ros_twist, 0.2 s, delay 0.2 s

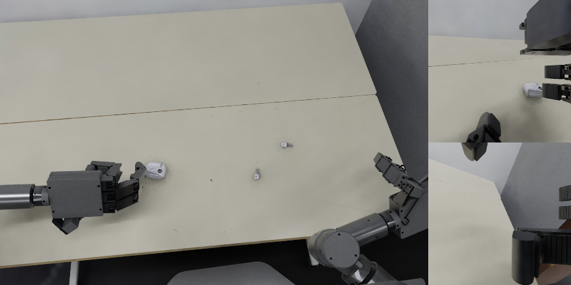R 358 -436 122, 94 -2 -35, 14 94 31, 124, tips -61 -28 152, -103 -170 146, -79 -190 142, -6 -90 64. L 427 253 79, 66 -2 -75, 22 -95 22, 84, tips -59 67 139, -76 160 130, -55 187 129, -11 105 32. Camera 58 47 887, 48 -6 -88, -12 -99 0

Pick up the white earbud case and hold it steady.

right_twist: {linear: {x: 0.000, y: 0.000, z: 0.000}, angular: {x: 0.00, y: 0.00, z: 0.00}}
right_gripper: {position: 0.124}
right_thumb: {thumb_x: 0.000, thumb_y: 0.000, thumb_z: 0.000}
right_index: {index_x: 0.000, index_y: 0.000, index_z: 0.000}
right_middle: {middle_x: 0.000, middle_y: 0.000, middle_z: 0.000}
right_ring: {ring_x: 0.000, ring_y: 0.000, ring_z: 0.000}
left_twist: {linear: {x: 0.018, y: -0.054, z: -0.012}, angular: {x: -0.01, y: 0.12, z: 0.00}}
left_gripper: {position: 0.085}
left_thumb: {thumb_x: 0.000, thumb_y: 0.000, thumb_z: 0.000}
left_index: {index_x: 0.000, index_y: 0.000, index_z: 0.000}
left_middle: {middle_x: 0.000, middle_y: 0.000, middle_z: 0.000}
left_ring: {ring_x: 0.000, ring_y: 0.000, ring_z: 0.000}
